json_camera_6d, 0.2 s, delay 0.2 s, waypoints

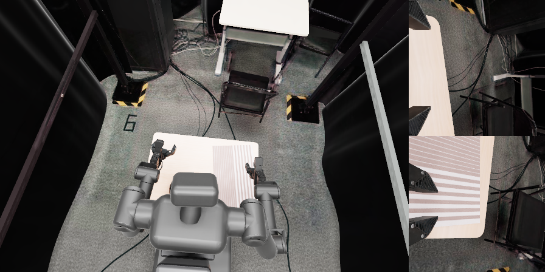R 317 192 1476, -5 -29 96, 100 -3 4, 38. L -250 43 1491, 18 -50 85, 97 24 -6, 108. Camera 1548, 2 -39 -92
{"right": {"position": [0.317, 0.192, 1.476], "rotation": [-0.016, -0.957, -0.291, 0.999, -0.028, 0.039], "gripper": 0.038}, "left": {"position": [-0.250, 0.043, 1.491], "rotation": [0.173, -0.832, -0.528, 0.968, 0.241, -0.063], "gripper": 0.108}}

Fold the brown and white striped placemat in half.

{"right": {"position": [0.331, 0.210, 1.483], "rotation": [-0.011, -0.966, -0.258, 0.999, -0.021, 0.036], "gripper": 0.038}, "left": {"position": [-0.250, 0.043, 1.491], "rotation": [0.173, -0.832, -0.528, 0.968, 0.241, -0.063], "gripper": 0.108}}
